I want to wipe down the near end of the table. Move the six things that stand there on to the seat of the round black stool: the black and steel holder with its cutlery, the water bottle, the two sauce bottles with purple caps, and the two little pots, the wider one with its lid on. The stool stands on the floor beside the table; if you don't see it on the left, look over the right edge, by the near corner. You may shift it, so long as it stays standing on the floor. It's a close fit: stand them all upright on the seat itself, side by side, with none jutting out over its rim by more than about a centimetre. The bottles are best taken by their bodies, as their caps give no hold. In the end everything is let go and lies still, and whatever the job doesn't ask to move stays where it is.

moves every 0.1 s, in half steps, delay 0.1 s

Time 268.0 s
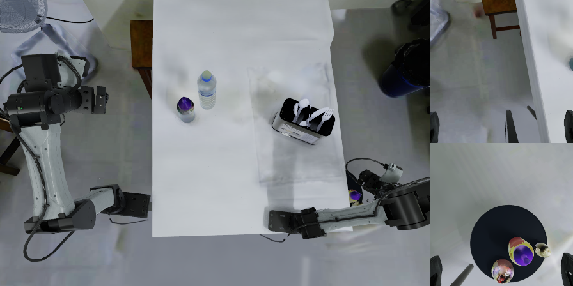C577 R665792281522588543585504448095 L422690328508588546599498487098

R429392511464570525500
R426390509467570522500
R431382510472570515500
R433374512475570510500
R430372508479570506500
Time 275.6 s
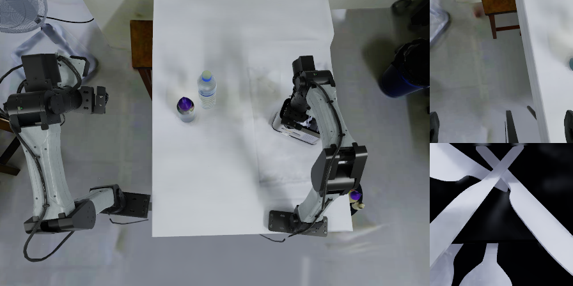C577 R574742331504600498461500408097 L422690328508588546599498487098

hold
hold
R500498500500500500460
R500496500500500500460
R500498500500500500460
R500496500500500500460
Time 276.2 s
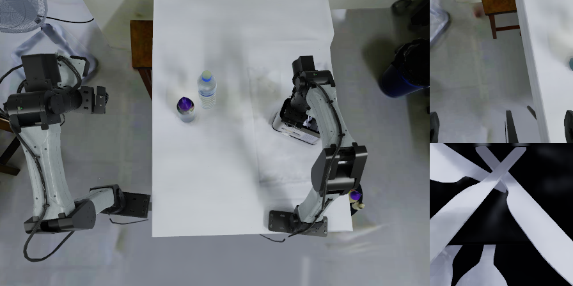C577 R574742331505600498461500408082 L422690328508588546599498487098

R500496500500500500460
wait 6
R500490500
R500482500
R504464497
R508448497
R527436491
R547434481500496500490
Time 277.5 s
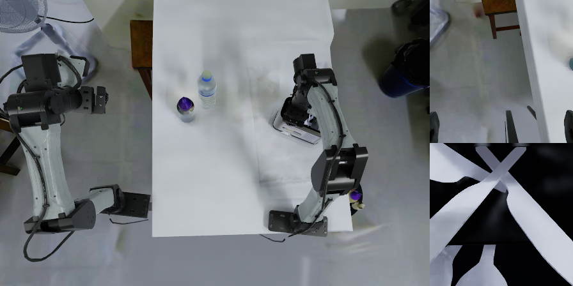C577 R575738331505600498461500408082 L422690328508588546599498487098

R583444465500494500490
R607448453500490500490
R630452444504484499490
R641458438504480499490
R647468437504476497490
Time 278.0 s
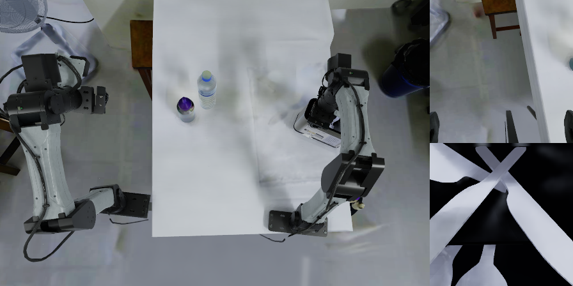C577 R595732326504600497458499409082 L422690328508588546599498487098

R648472443504474497490
R647476446505470495490
R645478448505468495490
R641494449507466495490
R640510451507462493490
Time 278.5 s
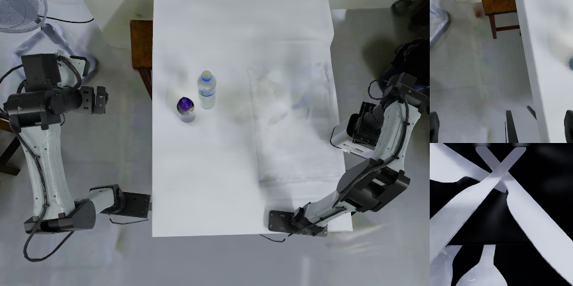C577 R624731314503600496462497408082 L422690328508588546599498487098

R623548452505458493490
R612576456505456493490
R591610462505454493490
R578628468507452493490
R563640479510448490490
